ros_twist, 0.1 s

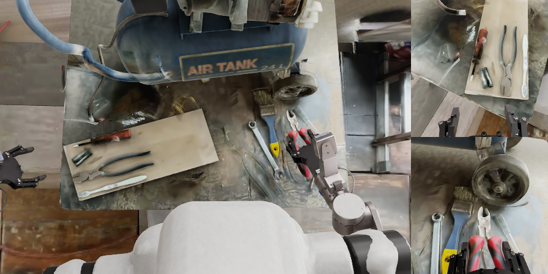R 266 -256 50, 80 18 -58, 22 -98 0, 53. L 256 423 124, 26 -66 -71, -93 -37 1, 70. Camera 104 15 1100, 18 -2 -98, -10 -99 0

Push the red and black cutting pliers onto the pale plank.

right_twist: {linear: {x: -0.001, y: 0.001, z: 0.005}, angular: {x: 0.00, y: 0.00, z: 0.00}}
right_gripper: {position: 0.012}
left_twist: {linear: {x: 0.000, y: 0.000, z: 0.000}, angular: {x: 0.00, y: 0.00, z: 0.00}}
left_gripper: {position: 0.070}
